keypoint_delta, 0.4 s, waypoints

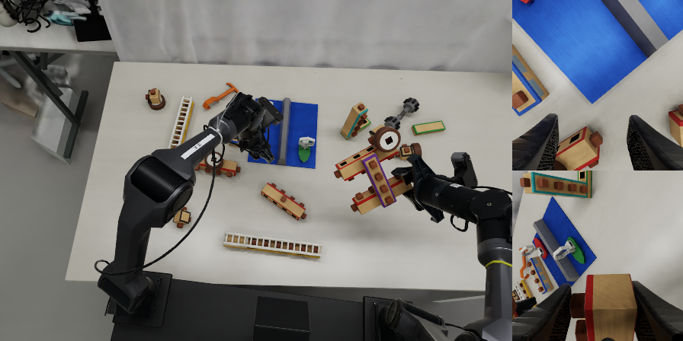R 341 732 292, -31 76 56, 49 64 -60, 43. L 5 854 438, 6 99 13, 65 6 -76, 52. Camera 950, 2 92 39, 100 -2 0

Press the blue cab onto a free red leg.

R500500500520528474479473525 L455483532519491553487498493
